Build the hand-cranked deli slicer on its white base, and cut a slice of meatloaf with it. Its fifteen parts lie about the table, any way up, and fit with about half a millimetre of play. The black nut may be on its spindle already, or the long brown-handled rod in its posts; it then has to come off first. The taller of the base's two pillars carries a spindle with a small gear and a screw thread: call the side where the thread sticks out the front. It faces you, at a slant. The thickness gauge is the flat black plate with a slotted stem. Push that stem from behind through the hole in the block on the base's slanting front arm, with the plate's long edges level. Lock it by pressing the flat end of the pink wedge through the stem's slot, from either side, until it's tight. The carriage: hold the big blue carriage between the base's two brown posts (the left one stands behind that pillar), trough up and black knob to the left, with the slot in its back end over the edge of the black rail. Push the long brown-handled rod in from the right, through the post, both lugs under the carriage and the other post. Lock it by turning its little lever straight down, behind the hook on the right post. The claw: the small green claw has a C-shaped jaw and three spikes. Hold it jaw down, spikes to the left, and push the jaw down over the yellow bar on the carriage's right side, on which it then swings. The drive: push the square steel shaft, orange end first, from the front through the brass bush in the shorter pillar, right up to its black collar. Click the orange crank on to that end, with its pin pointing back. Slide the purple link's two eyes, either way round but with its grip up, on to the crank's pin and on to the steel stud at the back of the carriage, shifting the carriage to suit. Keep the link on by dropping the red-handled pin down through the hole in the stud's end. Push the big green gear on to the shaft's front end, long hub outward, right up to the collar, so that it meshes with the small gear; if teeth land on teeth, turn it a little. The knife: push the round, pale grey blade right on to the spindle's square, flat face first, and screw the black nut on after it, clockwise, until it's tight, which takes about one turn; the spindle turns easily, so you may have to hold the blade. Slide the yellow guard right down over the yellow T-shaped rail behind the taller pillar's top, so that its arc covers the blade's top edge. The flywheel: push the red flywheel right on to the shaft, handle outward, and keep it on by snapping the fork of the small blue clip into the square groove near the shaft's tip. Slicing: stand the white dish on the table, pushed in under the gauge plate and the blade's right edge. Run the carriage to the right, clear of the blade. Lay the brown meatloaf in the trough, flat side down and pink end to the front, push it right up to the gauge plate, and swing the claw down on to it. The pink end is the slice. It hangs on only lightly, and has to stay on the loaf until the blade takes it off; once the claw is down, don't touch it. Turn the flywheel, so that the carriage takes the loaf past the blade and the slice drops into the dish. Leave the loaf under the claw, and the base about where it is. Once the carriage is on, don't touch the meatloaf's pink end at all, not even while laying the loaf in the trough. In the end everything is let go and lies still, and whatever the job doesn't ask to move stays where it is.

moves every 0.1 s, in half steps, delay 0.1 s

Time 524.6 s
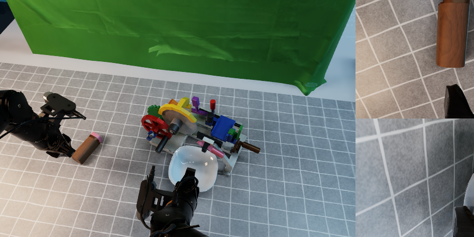C555 R509653310518574564521433571006 L430640329508598516586501449022

R516496544
R512496532
R511494529
R510496525
R511494527
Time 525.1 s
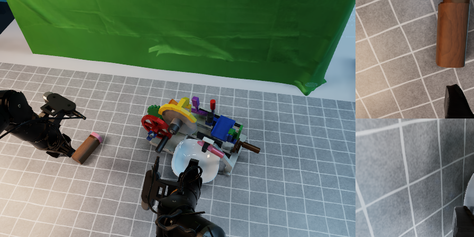C555 R511653315518574564521433571006 L430640329508598516586501449022

R513494526
R513494526
R510496525
R507496519
R504494513
